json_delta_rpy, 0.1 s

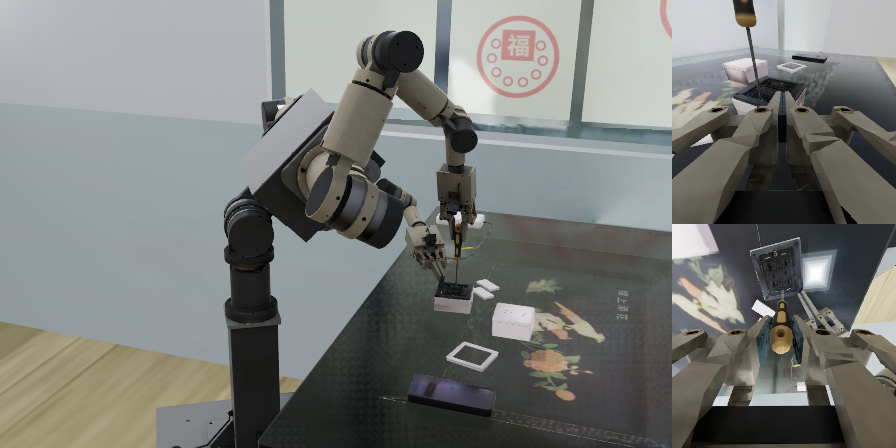R 504 -166 175, 17 22 -96, -79 61 0, 19. L 476 -129 53, -1 -96 -28, -100 1 0, 0. Base. Camera -158 -1862 856, 20 92 -34, 98 -21 0

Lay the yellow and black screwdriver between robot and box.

{"right": {"position": {"x": -0.3, "y": -0.6, "z": 0.8}, "rotation": {"roll": -0.1, "pitch": -0.1, "yaw": 1.6}, "grip": 0.00}, "left": {"position": {"x": 0.0, "y": 0.1, "z": -0.3}}}
